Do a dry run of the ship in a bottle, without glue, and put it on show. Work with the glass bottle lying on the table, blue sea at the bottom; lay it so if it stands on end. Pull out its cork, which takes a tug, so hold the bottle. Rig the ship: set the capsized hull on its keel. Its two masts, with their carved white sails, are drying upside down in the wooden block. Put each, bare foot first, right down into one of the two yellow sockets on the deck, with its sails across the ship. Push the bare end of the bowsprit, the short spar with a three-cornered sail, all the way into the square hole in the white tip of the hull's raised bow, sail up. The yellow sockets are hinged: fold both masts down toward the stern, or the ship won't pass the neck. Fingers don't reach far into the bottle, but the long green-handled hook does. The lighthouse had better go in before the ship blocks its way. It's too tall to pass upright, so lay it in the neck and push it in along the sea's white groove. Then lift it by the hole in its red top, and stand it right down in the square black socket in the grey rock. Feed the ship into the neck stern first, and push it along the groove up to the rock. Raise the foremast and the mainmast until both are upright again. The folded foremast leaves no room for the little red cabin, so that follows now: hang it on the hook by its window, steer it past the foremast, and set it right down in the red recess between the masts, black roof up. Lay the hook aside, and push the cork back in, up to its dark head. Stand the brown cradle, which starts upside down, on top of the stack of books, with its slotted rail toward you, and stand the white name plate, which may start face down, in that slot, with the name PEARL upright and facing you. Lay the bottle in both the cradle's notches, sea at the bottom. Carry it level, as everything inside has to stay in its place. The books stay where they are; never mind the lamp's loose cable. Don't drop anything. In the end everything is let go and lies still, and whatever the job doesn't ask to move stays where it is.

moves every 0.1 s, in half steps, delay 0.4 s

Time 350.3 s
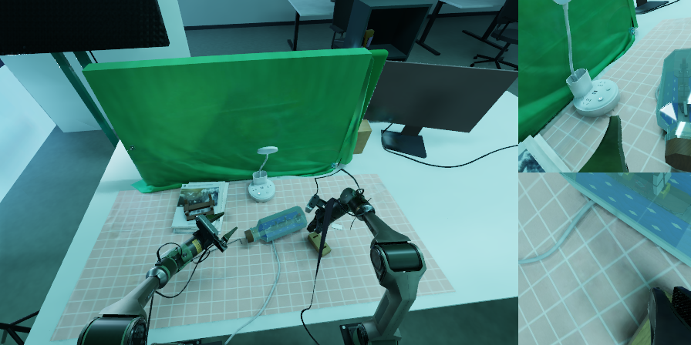C549 R547706350448585498549532581011 L471682347564524573569524431065

R446468473489512513500 L534508437495524491505
R440466472489514515500 L534506431493526489505
R427462469486516519500 L540508417491532489500
R448468479493512513500 L532508435493524489500
R448468481493514513500 L520508458493516493500
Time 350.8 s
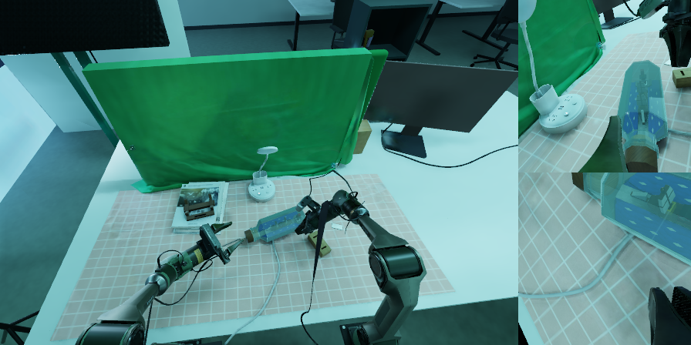C549 R535701346439579496552544573011 L477682336576520562559521422067

R440466478491516515500 L510506477494508495500
R426460473488518519500 L505506484494504495500
R448468481491512515500 L505506486494504495500
R448466481491512515500 L505506486494504495500
R442464479491516515500 L503506490494504497500
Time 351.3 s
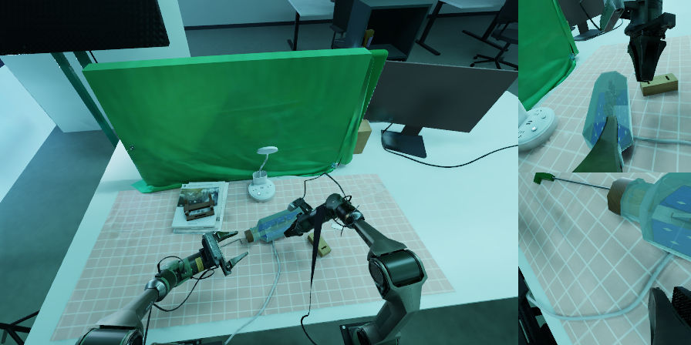C549 R523696341432573495553555564011 L482682327584518552549518415070

R434462476488518517500 L501506494
R448468481493514513500 L500506496
R457472486493512511500 L498504500
R463474487495510512500 L498504502
R465474487495510510500
